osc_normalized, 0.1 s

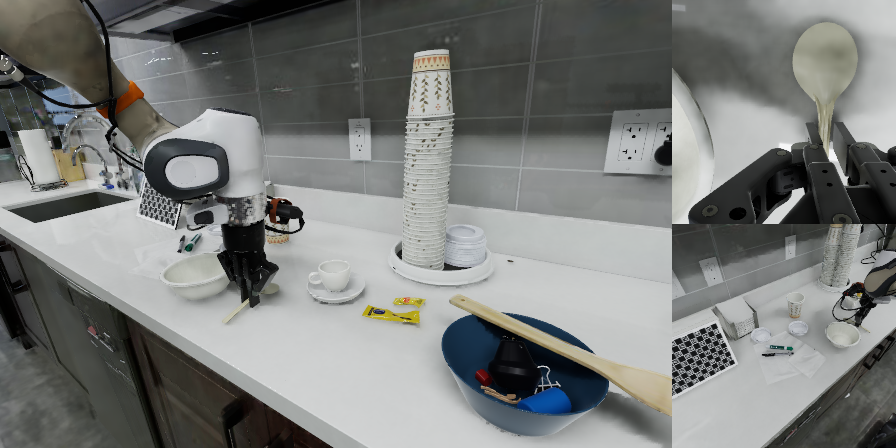R 506 -66 19, 1 10 -100, 11 -99 -10, 15. Camera 146 -567 361, 75 58 -33, 59 -80 -6

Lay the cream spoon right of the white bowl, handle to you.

[-0.003, 0.001, -0.003, 0.000, 0.000, 0.000, 1.00]
